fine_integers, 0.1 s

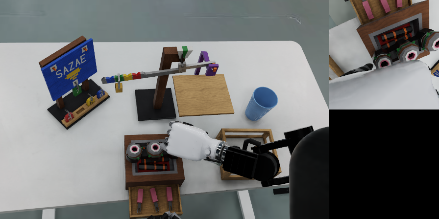R 349 44 79, 12 16 -98, 31 93 19, 46, tips -45 116 186, -45 181 203, -49 123 148, -68 130 137, -88 137 128. L 179 95 26, 75 2 -67, 3 -100 0, 32, tips 36 110 189, 39 178 201, 43 125 148, 65 130 140, 85 134 133. Camera 21 201 850, 50 -15 -86, -7 -99 13
34940,4436,7907,4910,29997,2757,4647,-4483,11611,18619,-4496,18058,20264,-4918,12336,14844,-6815,12978,13747,-8754,13676,12805,17906,9523,2582,-28555,-373,-12775,3151,3616,11049,18919,3882,17823,20053,4334,12509,14780,6453,13002,14028,8546,13416,13295

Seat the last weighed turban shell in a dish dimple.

35013,4545,7204,4927,30003,2754,4584,-4483,11635,18611,-4504,18026,20266,-4918,12336,14844,-6816,12977,13747,-8754,13676,12805,17921,9530,2603,-28552,-380,-12763,3546,3620,11114,18916,3882,17823,20053,4330,12509,14772,6452,13002,14028,8546,13416,13294
